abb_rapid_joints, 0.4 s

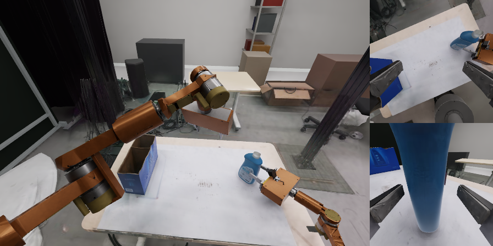R joints 143 -81 -56 -70 86 55 -90, 840 -350 92, 78 61 -14, 61 -79 -1, 72. L joints -34 104 -38 -50 -41 93 -39, 834 -100 336, 36 -21 -91, -49 -87 1, 84. Base. Camera 367 -1 726, 80 -1 -60, -1 -100 1
T_ROB_R: MoveAbsJ [143.1,-81.3,-56.1,-69.9,85.6,54.7,-90.1], vmax, fine, tool0;
T_ROB_R: g_MoveTo 72.3;
T_ROB_L: MoveAbsJ [-34.0,103.9,-38.0,-49.6,-40.8,93.1,-38.8], vmax, fine, tool0;
T_ROB_L: g_MoveTo 83.8;
Set_base [0.0,0.0,0.0];

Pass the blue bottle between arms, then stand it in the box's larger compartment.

T_ROB_R: MoveAbsJ [145.2,-81.6,-56.6,-67.6,84.9,53.9,-90.8], vmax, fine, tool0;
T_ROB_R: g_MoveTo 63.9;
Set_base [-0.2,0.0,0.0];
